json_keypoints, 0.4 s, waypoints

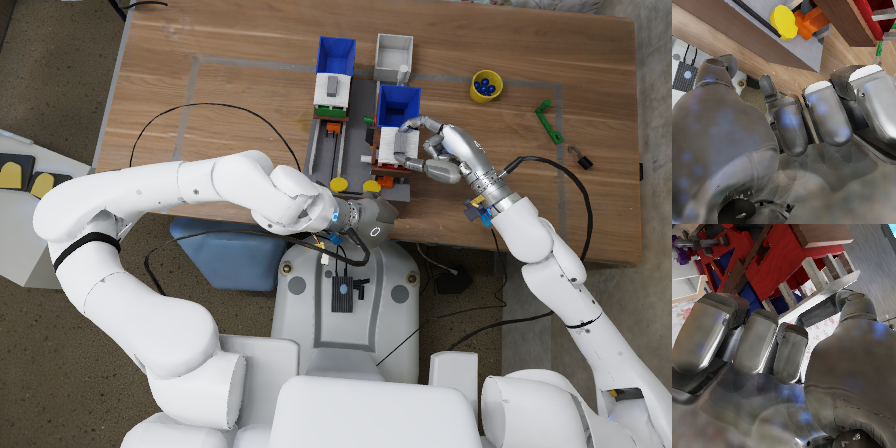R 418 -57 298, 8 87 -49, -99 10 1, 37, tips -63 -138 237, -61 -187 238, -29 -143 139, -8 -144 134, 11 -149 126. L 292 16 217, 56 13 -82, -2 -99 -17, 28, tips -64 148 220, -63 185 221, -33 153 124, -12 156 120, 8 161 112. Camera 107 43 1037, 20 2 -98, 8 -100 0
{"right": {"points": [408.5, -161.4, 357.5, 446.5, -60.3, 297.8, 389.9, -54.6, 298.6], "thumb": [-63.4, -137.8, 236.8], "index": [-61.1, -187.1, 238.0], "middle": [-29.1, -142.9, 139.1], "ring": [-8.3, -143.5, 134.2], "little": [11.3, -148.8, 126.0]}, "left": {"points": [224.9, 0.7, 315.5, 291.9, -7.8, 213.4, 293.0, 39.3, 221.4], "thumb": [-64.5, 147.8, 220.2], "index": [-62.9, 185.0, 221.4], "middle": [-32.9, 153.4, 123.6], "ring": [-11.7, 155.8, 120.1], "little": [8.2, 161.3, 112.3]}}

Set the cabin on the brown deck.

{"right": {"points": [408.4, -152.9, 357.4, 427.6, -49.9, 298.1, 407.7, -48.0, 298.3], "thumb": [-63.5, -137.3, 236.9], "index": [-61.0, -186.9, 238.0], "little": [11.3, -148.9, 126.0]}, "left": {"points": [224.8, 0.7, 315.4, 291.6, -9.0, 213.0, 292.8, 40.6, 221.5], "thumb": [-64.3, 148.5, 220.0], "index": [-62.8, 184.8, 221.4], "ring": [-11.7, 156.0, 119.8]}}
